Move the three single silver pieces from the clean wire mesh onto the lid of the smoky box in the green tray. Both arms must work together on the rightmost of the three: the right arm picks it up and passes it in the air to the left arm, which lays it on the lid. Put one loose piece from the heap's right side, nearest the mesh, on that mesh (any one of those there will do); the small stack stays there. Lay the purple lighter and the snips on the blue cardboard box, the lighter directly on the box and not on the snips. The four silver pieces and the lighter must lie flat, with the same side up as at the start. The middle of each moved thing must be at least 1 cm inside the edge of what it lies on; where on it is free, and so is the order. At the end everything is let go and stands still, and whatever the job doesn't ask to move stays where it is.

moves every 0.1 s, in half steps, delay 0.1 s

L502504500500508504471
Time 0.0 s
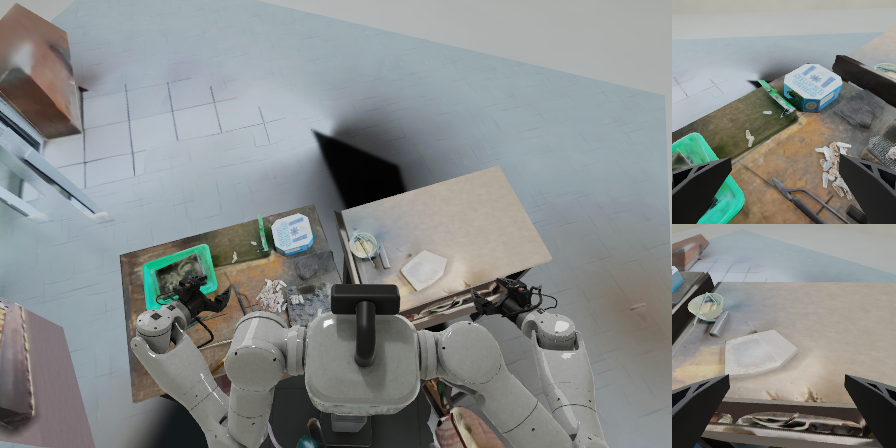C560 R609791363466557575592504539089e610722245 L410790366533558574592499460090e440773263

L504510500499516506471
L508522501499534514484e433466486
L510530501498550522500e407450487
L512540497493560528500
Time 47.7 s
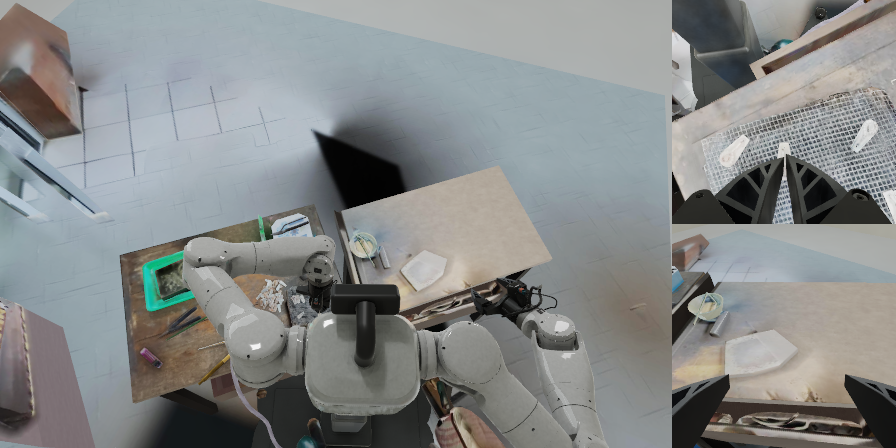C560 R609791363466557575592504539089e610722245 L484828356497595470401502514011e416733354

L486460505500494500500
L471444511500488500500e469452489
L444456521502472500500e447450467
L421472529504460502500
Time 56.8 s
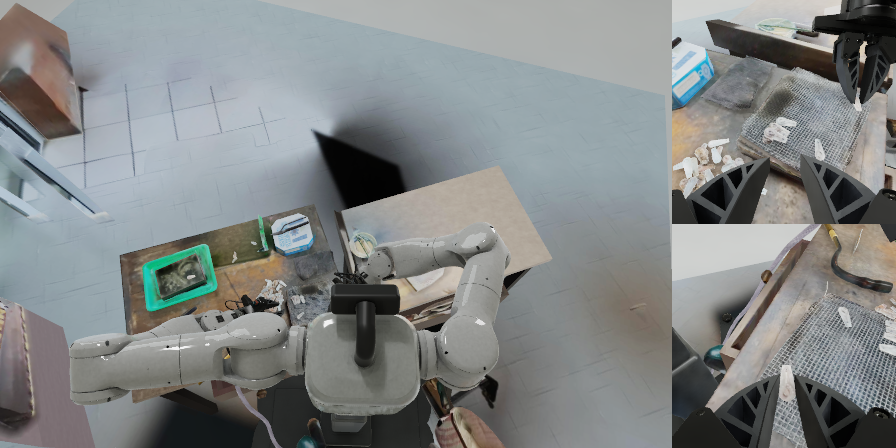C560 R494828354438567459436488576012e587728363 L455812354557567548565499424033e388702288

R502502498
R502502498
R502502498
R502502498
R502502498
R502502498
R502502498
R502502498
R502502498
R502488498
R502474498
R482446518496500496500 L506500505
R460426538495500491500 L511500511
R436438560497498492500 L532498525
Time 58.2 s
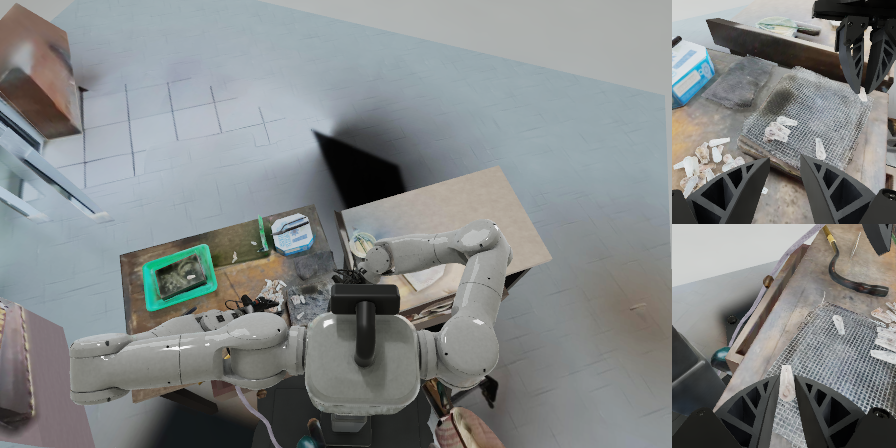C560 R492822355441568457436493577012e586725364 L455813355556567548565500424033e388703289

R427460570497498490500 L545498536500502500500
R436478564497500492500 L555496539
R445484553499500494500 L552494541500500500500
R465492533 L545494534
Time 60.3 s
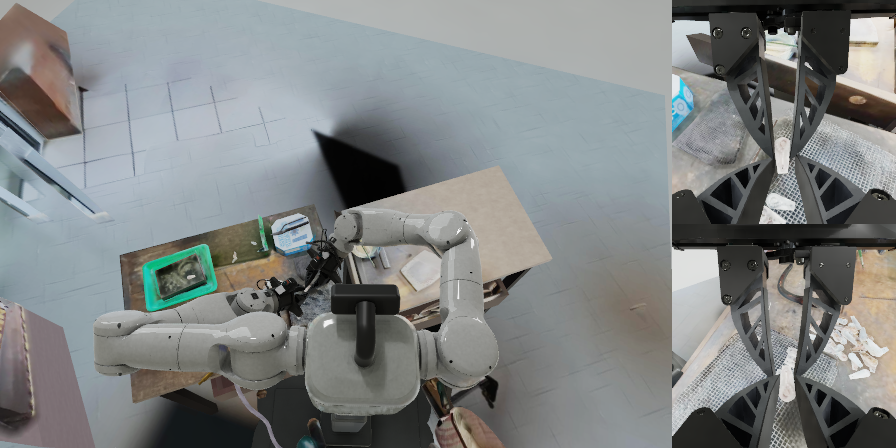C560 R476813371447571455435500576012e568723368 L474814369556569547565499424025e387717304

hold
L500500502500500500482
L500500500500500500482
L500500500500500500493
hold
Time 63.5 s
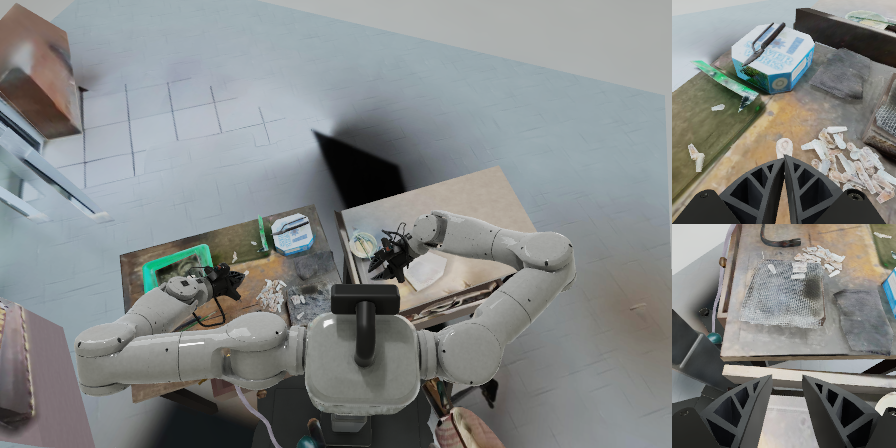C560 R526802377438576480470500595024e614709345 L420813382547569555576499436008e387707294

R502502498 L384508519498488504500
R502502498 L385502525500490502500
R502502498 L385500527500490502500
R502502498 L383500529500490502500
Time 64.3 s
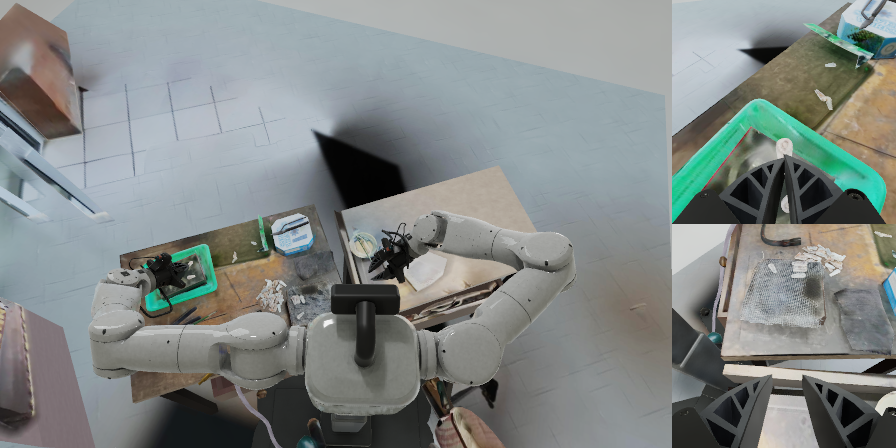C560 R526802377438576480470500595024e614709345 L374816391537571560585500448008e387716303

L478556504498496502500
L496544500
L498530496
L498514496
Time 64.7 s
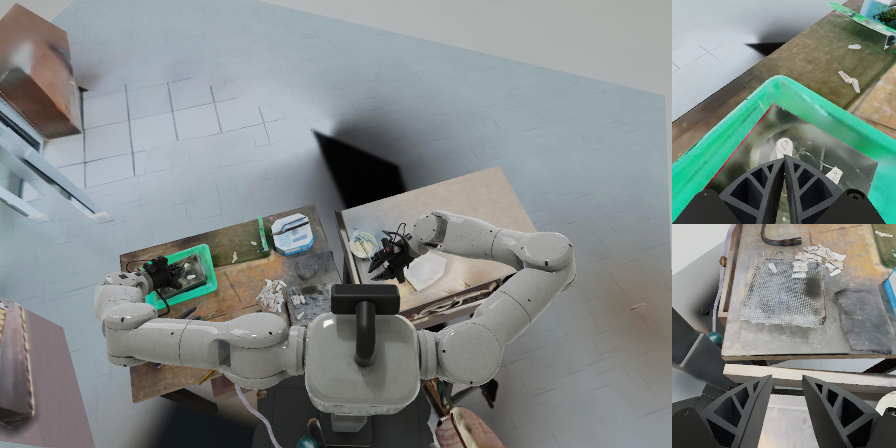C560 R526803377439576480470500595024e614709345 L369824392535572560586500450008e388724310

L500506496
hold
hold
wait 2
L498502500500500500511
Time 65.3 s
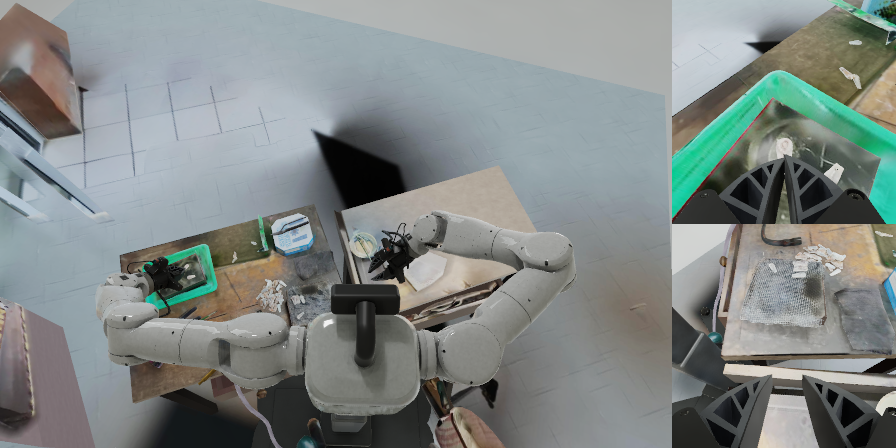C560 R526803377439576480470500595024e614709345 L369825392535572560586500450008e388725310

L498502500500500500511
L500500500500500500506
hold
hold
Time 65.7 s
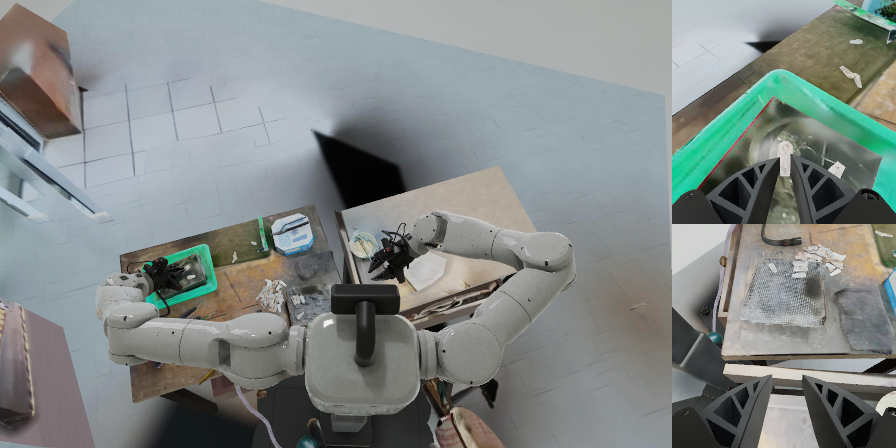C560 R526803377439576480470500595024e614709345 L369826392535572560586500450018e388725310

hold
L500486500
L500470500
L533456493501524508500
L570452484503548514500
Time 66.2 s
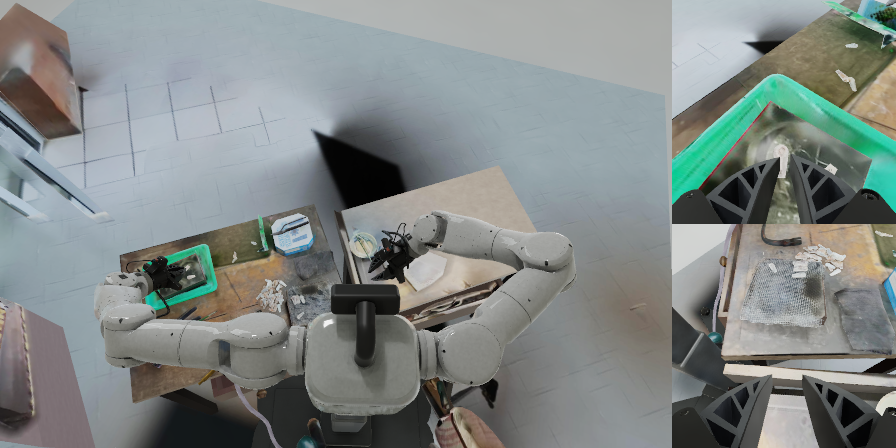C560 R526803377439576480470500595024e614709345 L371823390536573558584500446018e388722308

L602464481502560516500
L617482477502566518500
L627488478504568516511
L625490478502568518511
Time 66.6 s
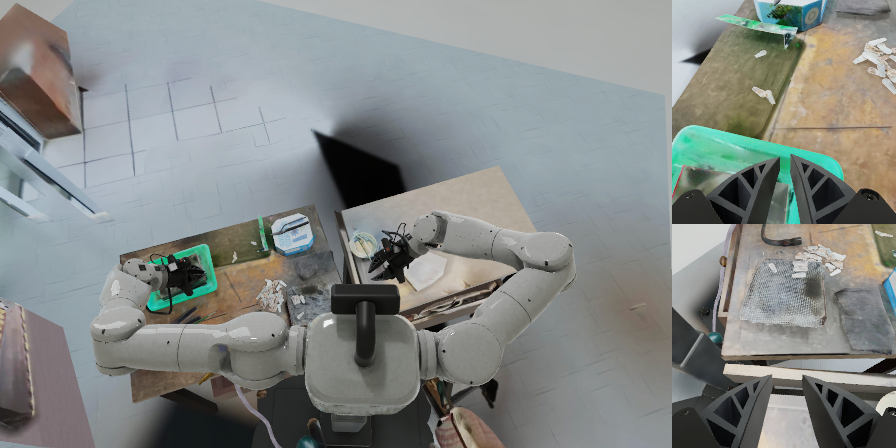C560 R526803377439576480470500595024e614709345 L392818384548579538551510415021e387716304

L625492476502568518505
L629492476502568516500
L629494474502570518500
L633492476502570518500
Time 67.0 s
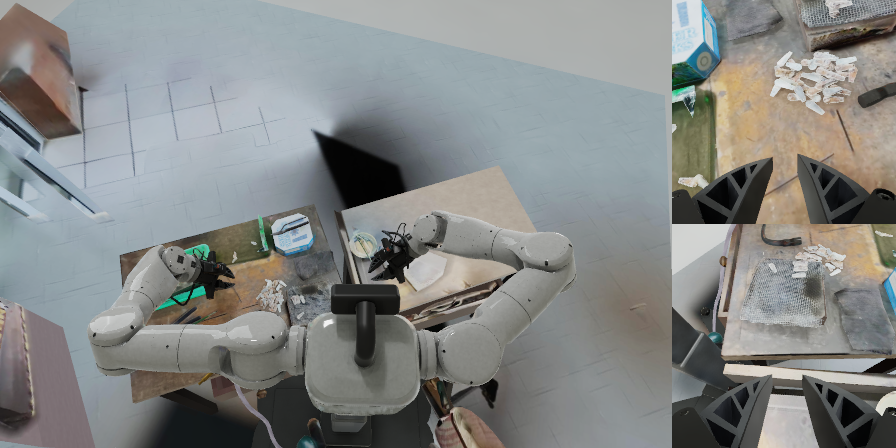C560 R526803377439576480470500595024e614709345 L417818377549586512501514401028e387716305

L633492476502570516500
L633494476502570516500
L635496476502570518500
L637494475502572516500e531580573
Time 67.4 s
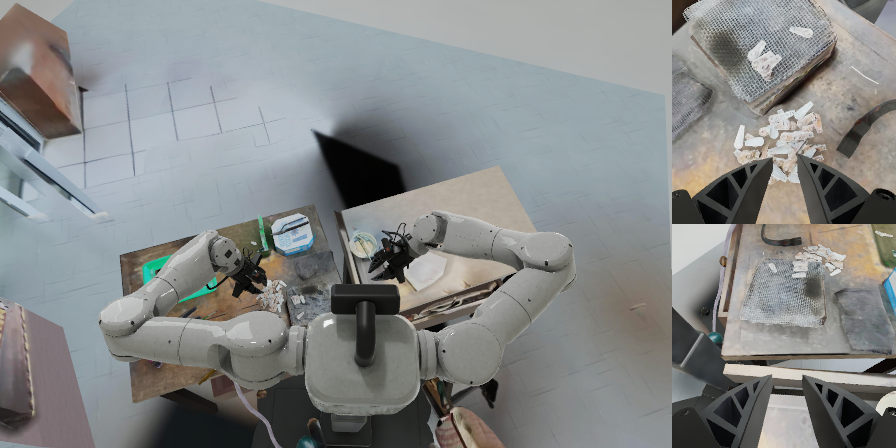C560 R526803377439576480470500595024e614709345 L442818371536593490451510413028e389722313

L627498476503566514500e543588576
L622512467499558512500
L591524476497546510500
L565532490499536506500
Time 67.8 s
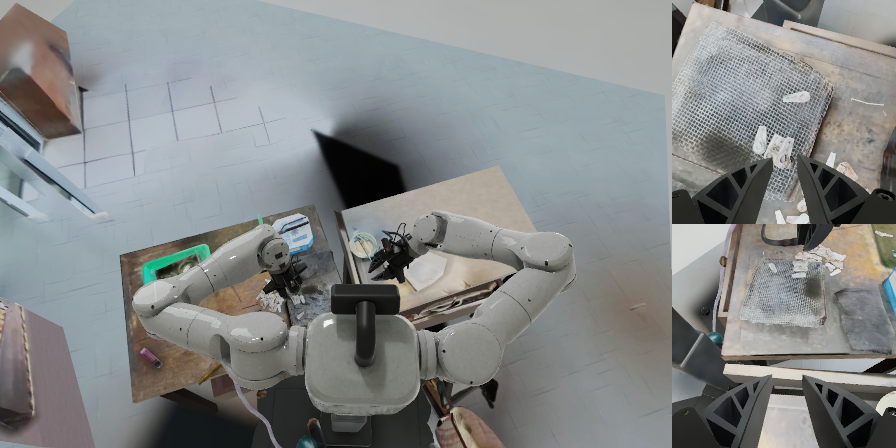C560 R526803377439576480470500595024e614709345 L465819366516596478417502444028e396736328

L528530497500518504500
L512522499e510494519
L500512502e501486512
L496502504
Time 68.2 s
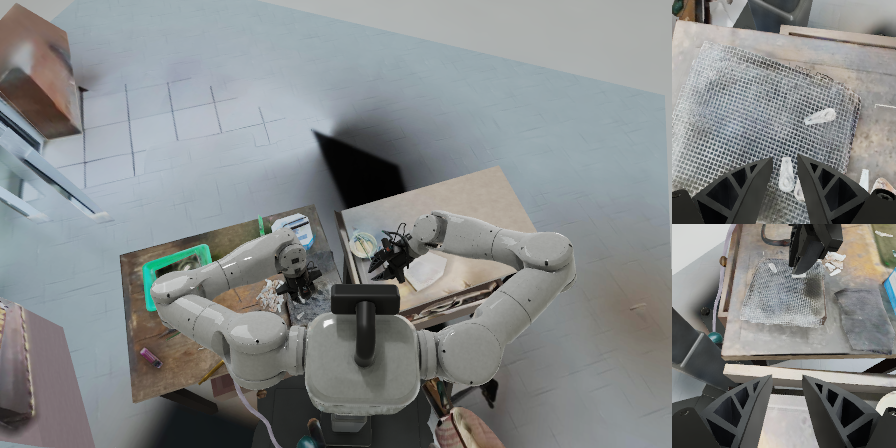C560 R526803377439576480470500595024e614709345 L471825364512596476411500454028e402740335

L500498504
hold
hold
L498502502500500500486
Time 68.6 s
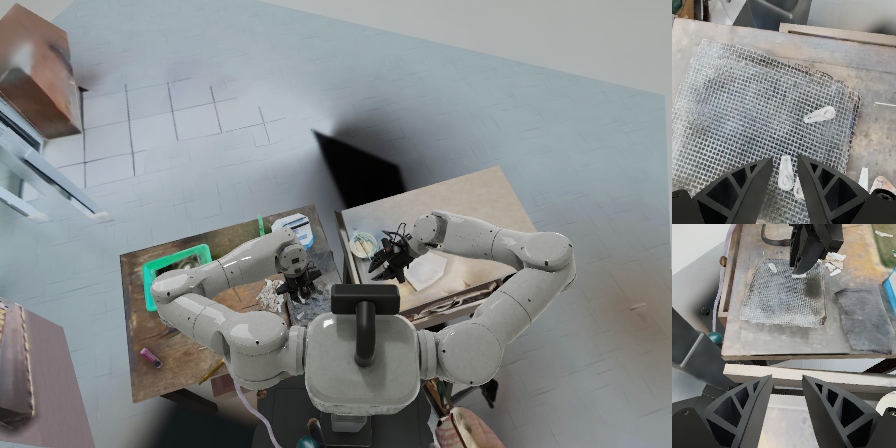C560 R526803377439576480470500595024e614709345 L471825364512596476411500454028e402739335

L498506502500500500486
L498508502500500500493
L500508500
L500508500e501486510
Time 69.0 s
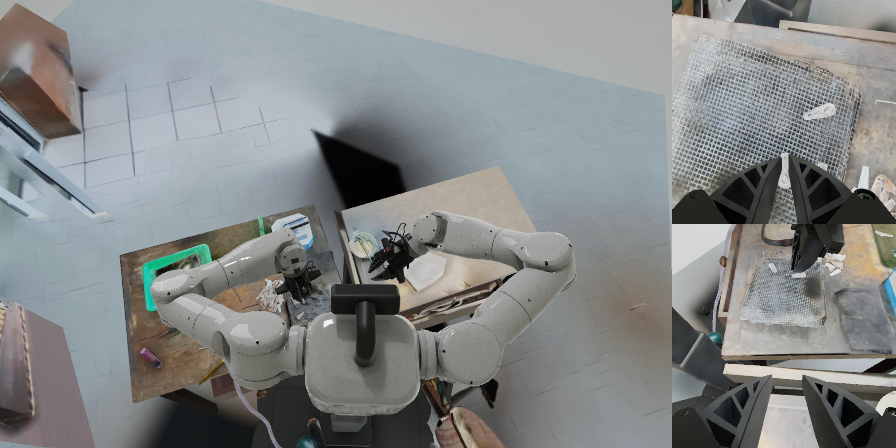C560 R526803377439576480470500595024e614709345 L471826365512597477411500454015e402739336

L500508500e501482512
L497504506
L500504504
L500504502
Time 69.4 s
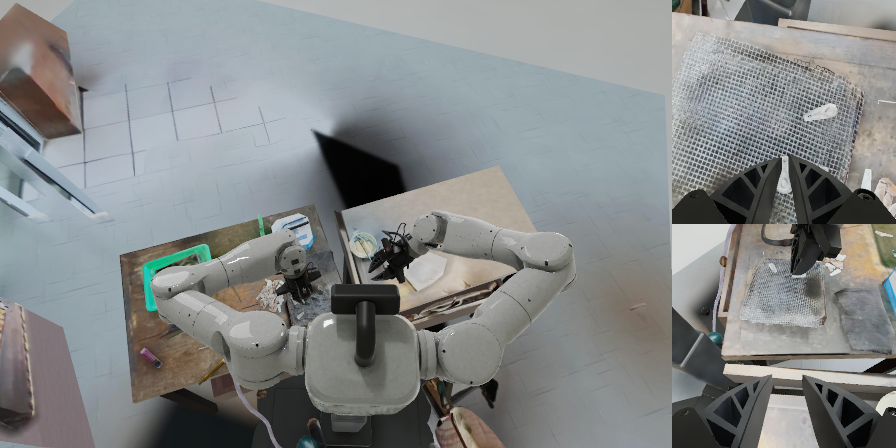C560 R526803377439576480470500595024e614709345 L471827365512596476411500454015e402738337

L500504502
L500504500
L502506500e501486510
L502506498e501486512
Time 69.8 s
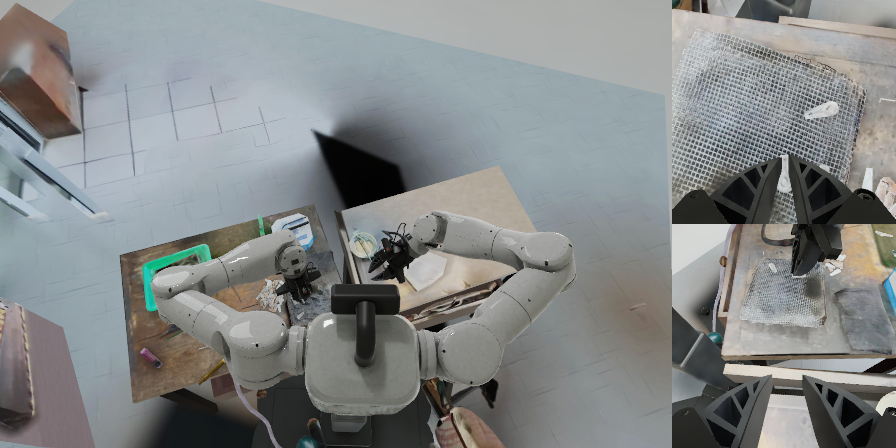C560 R526803377439576480470500595024e614709345 L471828365512596476411500454015e402737337

L498502504
L500500500
hold
hold
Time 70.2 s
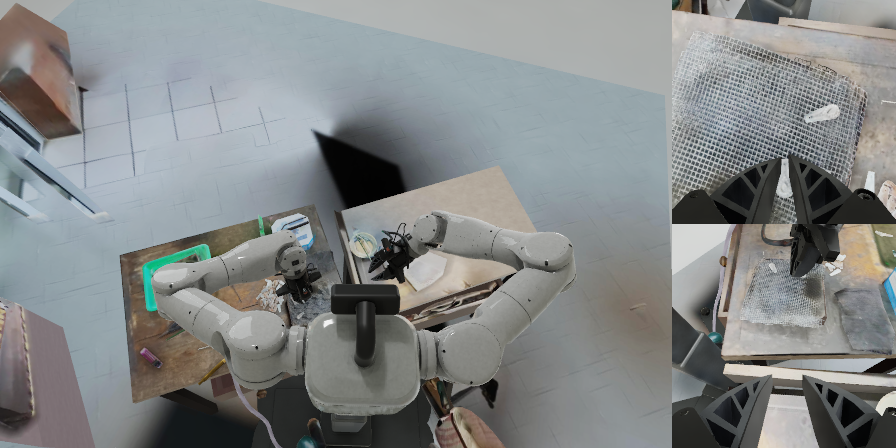C560 R526803377439576480470500595024e614709345 L471828364512596476411500454015e402736338

hold
hold
L500502500
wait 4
L500502502500500500492
L500502502500500500492
hold
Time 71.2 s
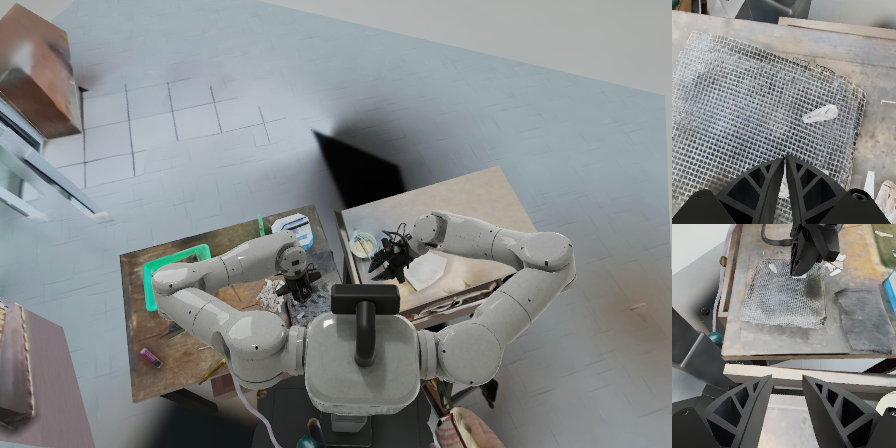C560 R526803377439576480470500595024e614709345 L471828364512596476411500454009e402736338

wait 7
L500498500
L500494500
L500488500
L500482500
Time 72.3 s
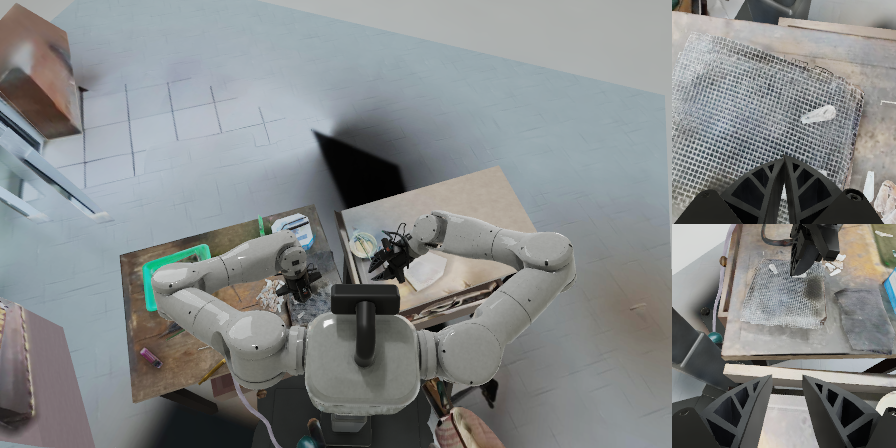C560 R526803377439576480470500595024e614709345 L471828364512596476411500454007e402736338

L500486502
L500494504
hold
hold
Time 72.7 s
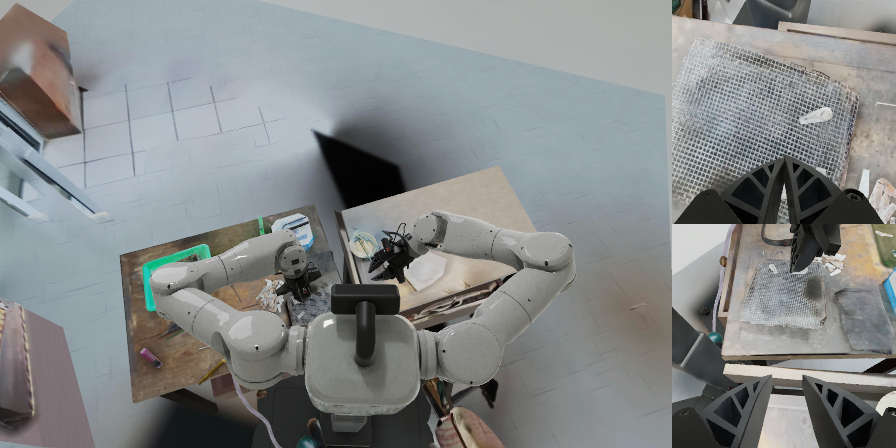C560 R526803377439576480470500595024e614709345 L471826364512596476411500454007e402735338

L500488502
L500478502
L481468506500498500500
L461462508500494500500
L436472514502482500500
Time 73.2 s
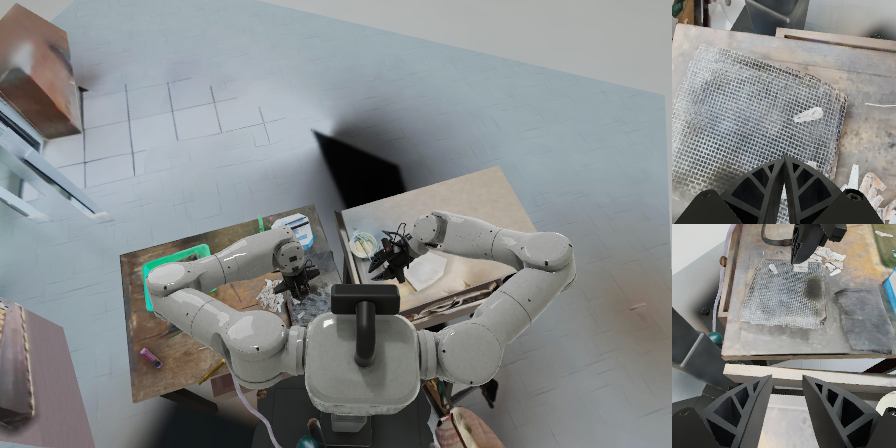C560 R526803377439576480470500595024e614709345 L469821364512596476412499453007e400733336

L424484515502472500500
L418494514500468500500
L418498514500468500500
L416500512500468502500
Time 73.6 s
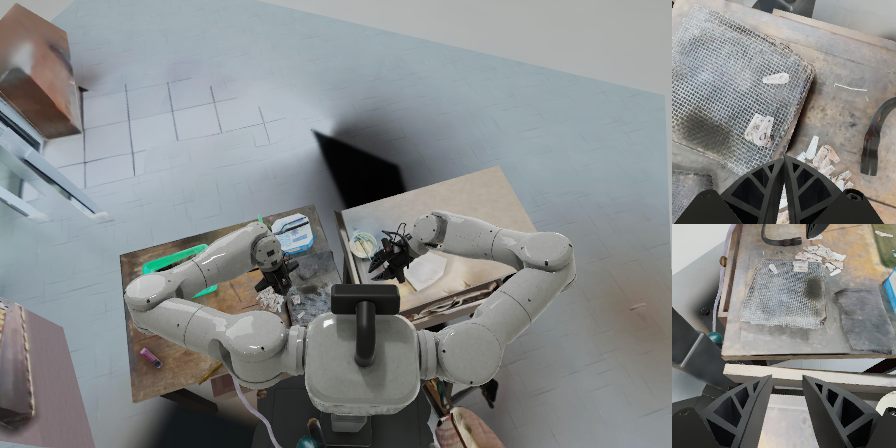C560 R526803377439576480470500595024e614709345 L454818368517596479422500438007e393727327

L416500512500468502500
L418500512500468500500
L416500512500468500500
L416502512500468500500
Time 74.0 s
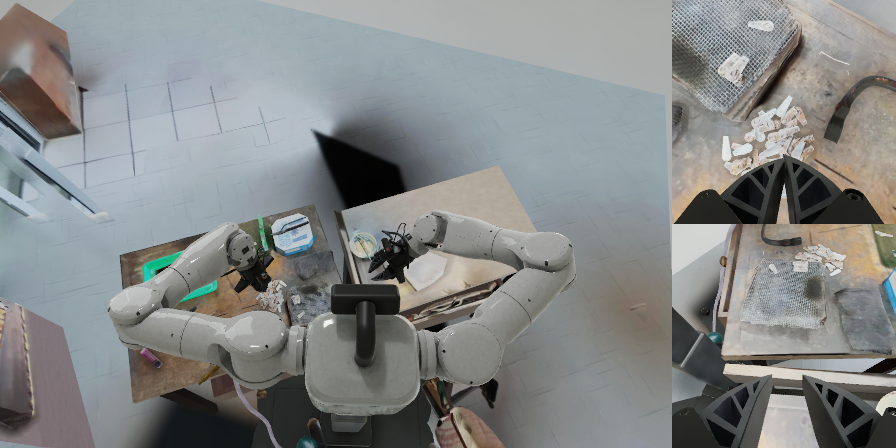C560 R526803377439576480470500595024e614709345 L438818370521596484438500421007e389722318

L416502512500468502500
L419500510498468502500
L418500512500468500500
L418500512500468500500
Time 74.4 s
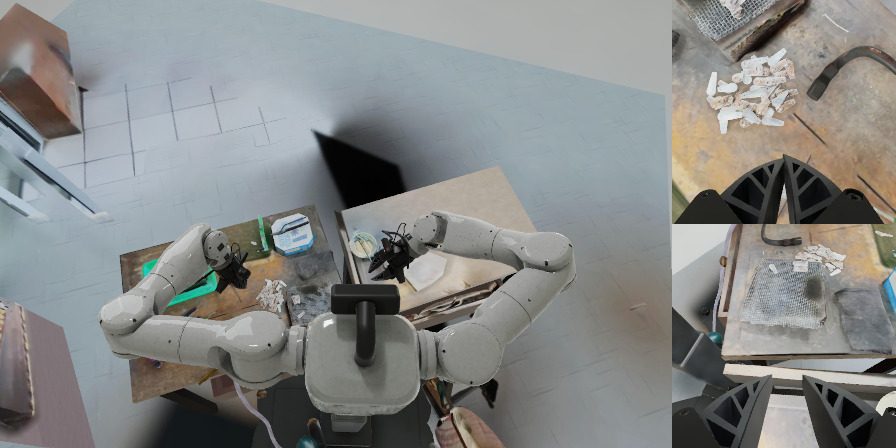C560 R526803377439576480470500595024e614709345 L422818373524596489458500409007e388719312

L417500510500468500500
L418500512500468500500
L418500512500468502500
L420500513500468502500
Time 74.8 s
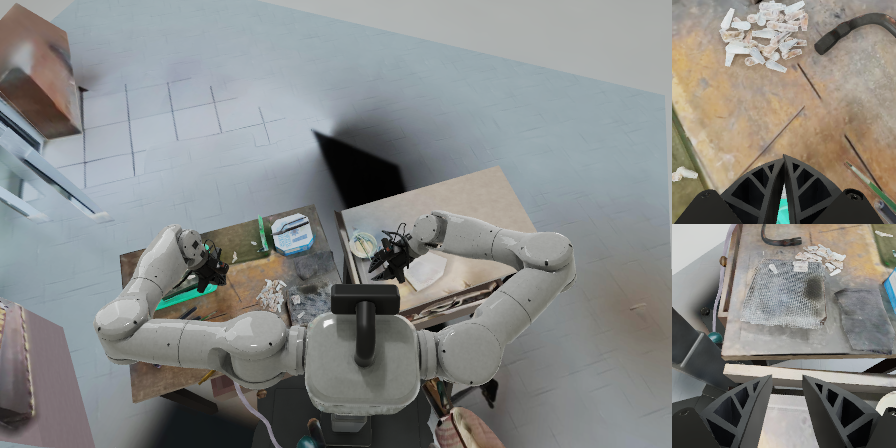C560 R526803377439576480470500595024e614709345 L405818376526596495480500402007e387718309

L418500512500468500500
L418502512500468500500
L420502513500470500500
L424504513500470500500
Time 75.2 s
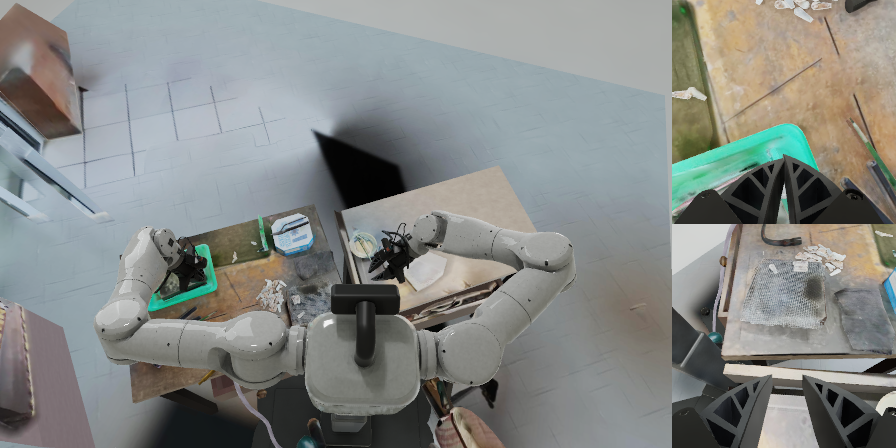C560 R526803377439576480470500595024e614709345 L388818379526596501503500400007e387718310

L422506513500468500500
L431514512498472500500
L439522508498474502500
L465532507500484500500e508532519
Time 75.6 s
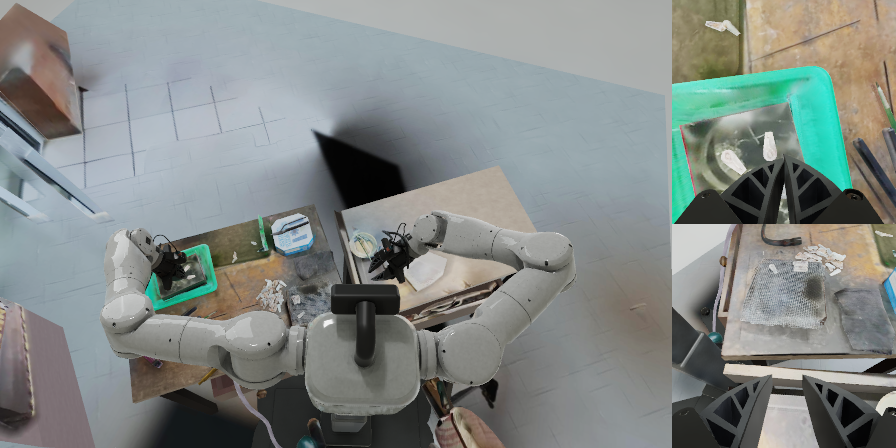C560 R526803377439576480470500595024e614709345 L373819382525596507525500403007e388721314

L482538502500492500500e509534513
L499536494
L503524492
L502510498
